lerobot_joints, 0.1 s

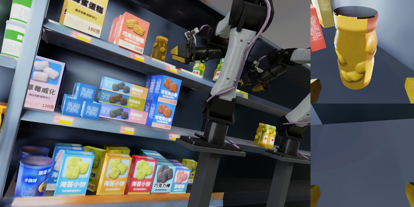R joints -19 53 65 -48 -15 -9, 277 -260 305, 82 0 -57, -2 -100 -2, 94. L joints -27 73 69 -51 -74 -58, 303 231 323, 59 78 -23, 81 -59 7, 93. Camera -401 646 91, 88 -47 1, -46 -86 23
{"right_j1.pos": -18.6, "right_j2.pos": 53.3, "right_j3.pos": 64.6, "right_j4.pos": -47.7, "right_j5.pos": -15.1, "right_j6.pos": -9.4, "right_grip.pos": 100, "left_j1.pos": -27.5, "left_j2.pos": 72.9, "left_j3.pos": 69.0, "left_j4.pos": -51.4, "left_j5.pos": -73.9, "left_j6.pos": -58.4, "left_grip.pos": 99}

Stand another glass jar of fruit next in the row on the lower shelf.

{"right_j1.pos": -18.6, "right_j2.pos": 53.3, "right_j3.pos": 64.6, "right_j4.pos": -47.7, "right_j5.pos": -15.1, "right_j6.pos": -9.4, "right_grip.pos": 100, "left_j1.pos": -27.6, "left_j2.pos": 73.3, "left_j3.pos": 69.3, "left_j4.pos": -56.5, "left_j5.pos": -74.7, "left_j6.pos": -59.2, "left_grip.pos": 100}
